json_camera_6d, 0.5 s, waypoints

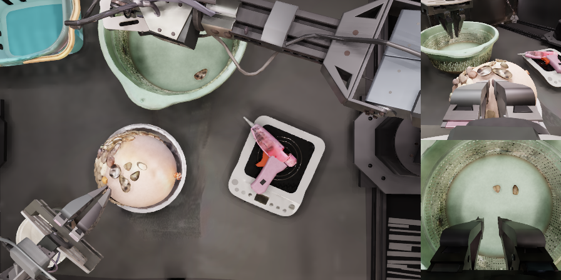R -85 -212 586, 4 -21 98, 99 -13 -7, 17. L -184 90 555, 65 -73 20, 75 66 -4, 2. Camera 689, -8 3 -100
{"right": {"position": [-0.085, -0.212, 0.586], "rotation": [-0.146, -0.968, -0.203, 0.988, -0.134, -0.070], "gripper": 0.017}, "left": {"position": [-0.184, 0.090, 0.555], "rotation": [0.107, -0.176, -0.978, 0.749, 0.661, -0.037], "gripper": 0.002}}

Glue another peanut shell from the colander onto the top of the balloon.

{"right": {"position": [-0.070, -0.255, 0.657], "rotation": [-0.265, -0.938, -0.223, 0.964, -0.249, -0.098], "gripper": 0.017}, "left": {"position": [-0.184, 0.090, 0.555], "rotation": [0.106, -0.175, -0.979, 0.749, 0.661, -0.037], "gripper": 0.003}}
